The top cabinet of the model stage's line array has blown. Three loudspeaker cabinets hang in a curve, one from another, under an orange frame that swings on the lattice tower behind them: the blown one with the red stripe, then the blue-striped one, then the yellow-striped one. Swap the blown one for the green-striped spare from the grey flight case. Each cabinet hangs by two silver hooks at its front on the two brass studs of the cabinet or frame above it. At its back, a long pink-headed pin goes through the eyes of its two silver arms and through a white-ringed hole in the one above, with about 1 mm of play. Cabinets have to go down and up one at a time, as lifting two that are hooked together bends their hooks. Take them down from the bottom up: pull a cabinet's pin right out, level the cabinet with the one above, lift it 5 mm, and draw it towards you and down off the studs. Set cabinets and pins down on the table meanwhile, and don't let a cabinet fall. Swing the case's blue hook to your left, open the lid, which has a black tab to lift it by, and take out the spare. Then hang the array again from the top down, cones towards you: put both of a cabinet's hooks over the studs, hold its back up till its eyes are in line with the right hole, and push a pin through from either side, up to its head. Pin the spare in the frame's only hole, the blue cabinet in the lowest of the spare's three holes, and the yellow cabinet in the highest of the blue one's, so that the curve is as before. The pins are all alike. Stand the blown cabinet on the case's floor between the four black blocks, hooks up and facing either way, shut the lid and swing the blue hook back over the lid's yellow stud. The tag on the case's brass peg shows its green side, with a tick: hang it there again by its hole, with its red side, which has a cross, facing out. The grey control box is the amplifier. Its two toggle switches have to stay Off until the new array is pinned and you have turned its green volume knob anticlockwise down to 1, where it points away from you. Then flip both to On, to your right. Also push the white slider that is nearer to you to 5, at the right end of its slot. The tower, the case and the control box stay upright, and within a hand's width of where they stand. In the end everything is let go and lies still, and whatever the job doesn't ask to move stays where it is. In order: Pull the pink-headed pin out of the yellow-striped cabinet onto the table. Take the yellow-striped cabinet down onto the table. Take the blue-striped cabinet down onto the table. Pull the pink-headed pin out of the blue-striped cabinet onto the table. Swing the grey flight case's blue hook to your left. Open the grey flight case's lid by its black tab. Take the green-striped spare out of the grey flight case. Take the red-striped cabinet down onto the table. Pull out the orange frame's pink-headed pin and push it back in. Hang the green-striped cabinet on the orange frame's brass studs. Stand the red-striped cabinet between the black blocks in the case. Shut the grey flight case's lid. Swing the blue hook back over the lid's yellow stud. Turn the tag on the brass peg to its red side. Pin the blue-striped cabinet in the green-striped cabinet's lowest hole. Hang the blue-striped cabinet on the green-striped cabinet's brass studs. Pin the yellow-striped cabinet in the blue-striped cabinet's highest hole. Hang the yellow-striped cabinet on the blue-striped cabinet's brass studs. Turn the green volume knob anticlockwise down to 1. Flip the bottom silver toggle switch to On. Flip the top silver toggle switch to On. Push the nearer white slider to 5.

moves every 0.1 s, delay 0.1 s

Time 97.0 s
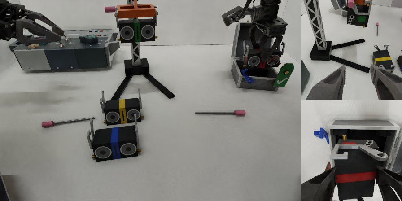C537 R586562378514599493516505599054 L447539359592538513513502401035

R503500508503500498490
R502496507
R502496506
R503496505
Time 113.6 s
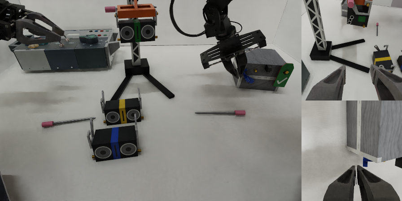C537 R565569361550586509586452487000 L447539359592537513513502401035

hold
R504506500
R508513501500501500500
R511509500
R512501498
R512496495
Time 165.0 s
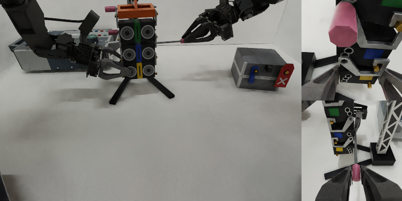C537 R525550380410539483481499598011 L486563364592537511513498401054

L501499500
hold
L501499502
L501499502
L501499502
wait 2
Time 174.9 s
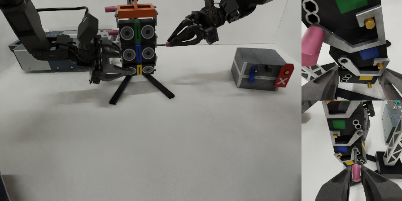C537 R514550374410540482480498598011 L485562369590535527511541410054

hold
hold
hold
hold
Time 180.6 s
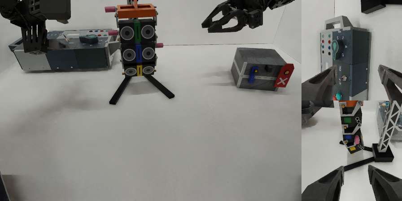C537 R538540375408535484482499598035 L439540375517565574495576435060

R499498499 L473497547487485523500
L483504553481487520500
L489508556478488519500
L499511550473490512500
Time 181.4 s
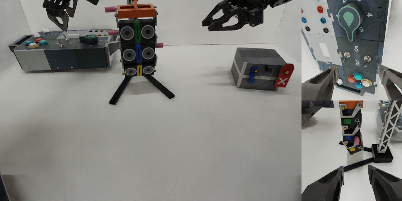C537 R538539375408535484483499598035 L434542406480594529486526405060

L537512526469511484500
L523507517481508488500
L508503507491502493500
L497499504498499498500
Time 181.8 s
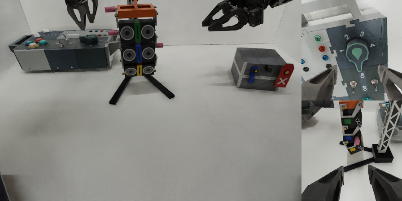C537 R538539375408535484483499598035 L445546412495600505479503402060

L495499503
L495500503
L495500502
L496499502
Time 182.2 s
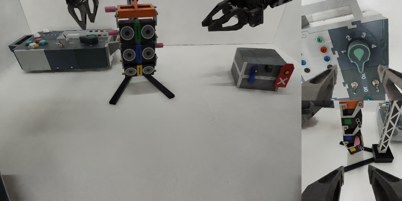C537 R538539375408535484482499598035 L444545413495600504479503402060

L496500501
hold
hold
hold
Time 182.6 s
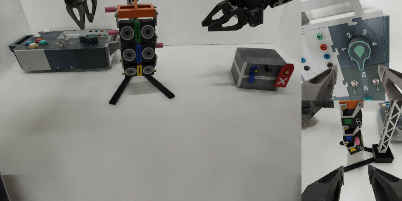C537 R538539375408535484482499598035 L444545413495600504480503402060

hold
L506514498496508500500
L512527495493517499500
L511528496494514499500
L508521497497506500500
L506515499
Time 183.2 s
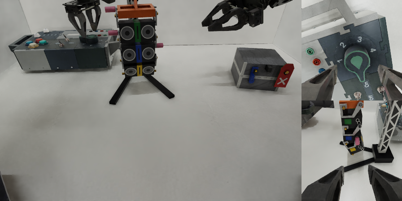C537 R538539375408535484482499598035 L445554412496600498467496406060

L506515499
L506511498
L506507496
L506504496499501500473
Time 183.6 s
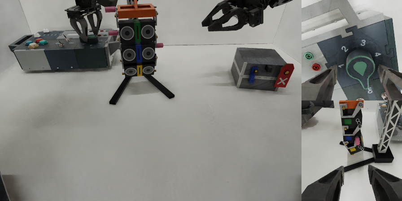C537 R538539375408535484482499598035 L445556413496600499467498406060

L506504496499501500473
L505503496499501500484
L506503496499501500493
L506503497499501500493
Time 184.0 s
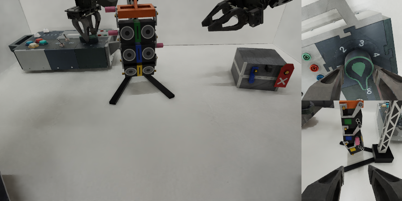C537 R538539375408535484482499598035 L445557413496600498467497406040

L506503497499501500493
L506503496499481500490
L506503497500461499490
L506503498500450499490
L506503498500448499490
L506503499501447499490
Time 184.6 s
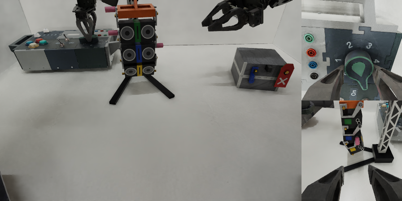C537 R538539375408535484482499598035 L445557411497600496523497403040

L506502500501447499490
L505503501502447499490
L505503501502447500490
L504503501502447500490
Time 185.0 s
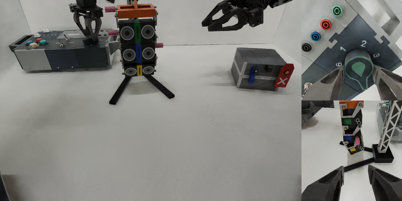C537 R538539375408535484482499598035 L446557410500600497580498441040

L504502502502447500490
L502502501501447500490
L501502502501447500490
L500503502501447500490
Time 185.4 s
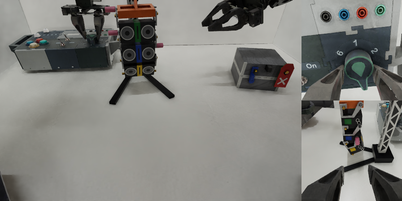C537 R538539375408535484482499598035 L448557409502600498600499506040

L500502502501447500490
L499502501501446500490
L498502501501446500490
L496502501501446500490
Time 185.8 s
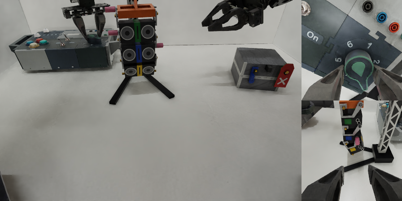C537 R538539375408535484482499598035 L450557410502600501573498568040

L495502500501446500490
L495503499500446501490
L494502499500446501490
L494502498499447501490
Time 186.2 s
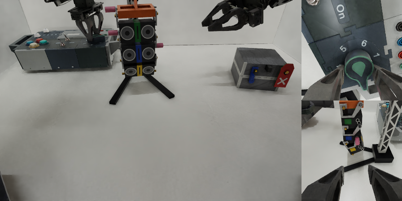C537 R538539375408535484482499598035 L451557412501600504513496599040

L494502497499448500490
L494502496499449500504
L494502496499450500500
L495501496499452500490
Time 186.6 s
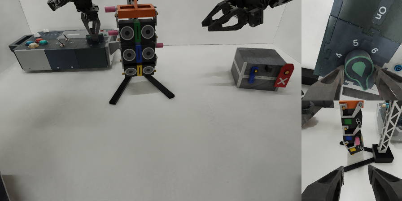C537 R538539375408535484482499598035 L450557413499600505449495586040

L495502495498453500490
L497502495498453500490
L497502494498453500504
L497502494498470500500
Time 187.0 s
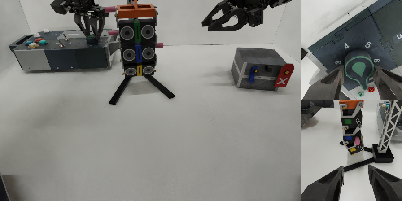C537 R538539375408535484482499598035 L449557414496600505409495541040

L498502494498488501490
L499501495498497501520
L498501495498499501521
L498501495498499501515
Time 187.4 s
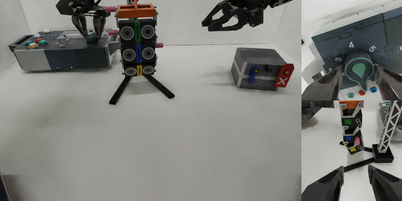C537 R538539375408535484482499598035 L449557414496600503405495532058

L499501496
L500500498
hold
hold
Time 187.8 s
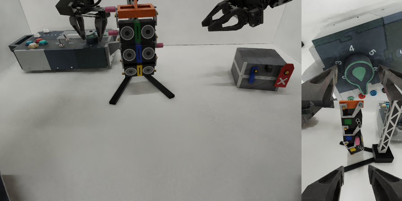C537 R538539375408535484482499598035 L448558413495600502405495531059

L501482500
L500467500
L500468503
L500476504503500499500
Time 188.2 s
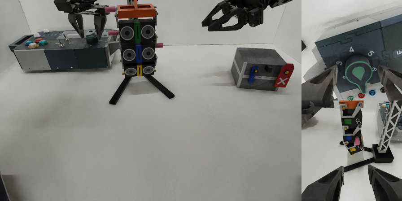C537 R538539375408535484482499598035 L448553411495600499405495531059

L500487504
L501489504
L502490504
L501490504
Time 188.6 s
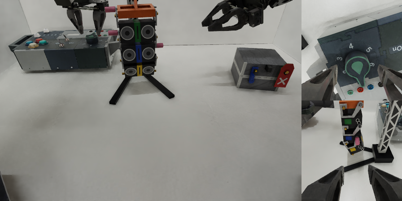C537 R538539375408535484482499598035 L448552412495600500405495531059

L502491504
L500494503
L501497501
hold
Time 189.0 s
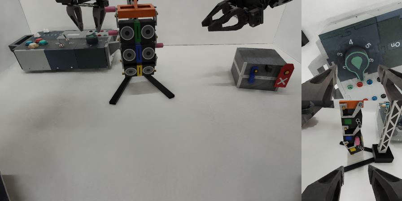C537 R538539375408535484482499598035 L448550412495600502405495531059

hold
hold
hold
L480502495503497500480
L460503489505494499480
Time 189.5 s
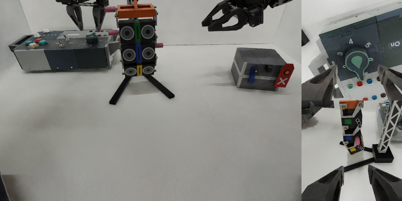C537 R538539375408535484482499598035 L448550412495600503405495531052

L442503486507491499468
L434506483507489499479
L435507481507489499468
L439507481507490499478
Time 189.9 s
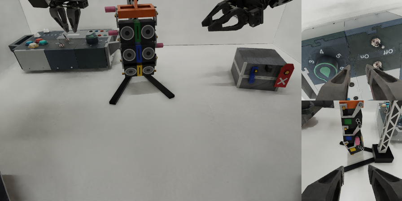C537 R538539375408535484482499598035 L428549407496599513402494520009

L460507486504493499491
L480507491501496500500
L496507495
L501507496
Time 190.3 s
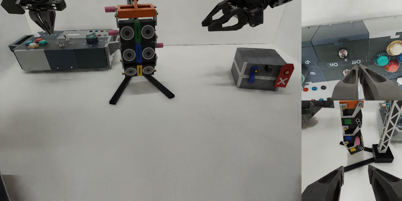C537 R538539375408535484482499598035 L417549405496598518401493513000

L501506496
L501506496
L501506497
L501504499
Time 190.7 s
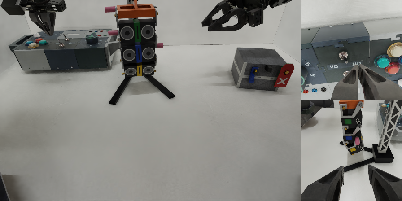C537 R538539375408535484482499598035 L417550404496598517401493513000

L501503499
L501503499
L502503500
L500503500
L500502499
L500502500
L500502500
L500502500
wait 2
